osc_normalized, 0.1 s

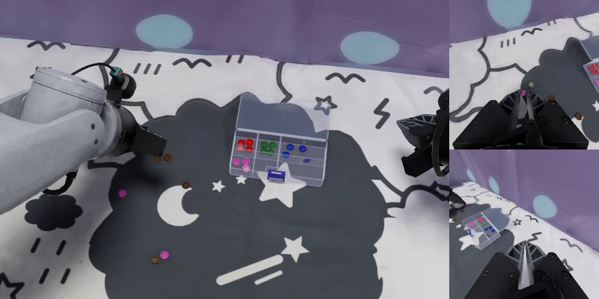R 574 -265 73, 62 48 -62, 61 -79 0, 0. L 566 104 12, 45 -14 -88, -31 -95 0, 10. Camera 89 -54 842, 49 3 -87, 6 -100 0

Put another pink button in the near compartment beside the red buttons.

[0.000, 0.000, 0.000, 0.000, 0.000, 0.000, 1.00, 0.001, -0.002, 0.002, 0.000, 0.000, 0.000, 0.93]
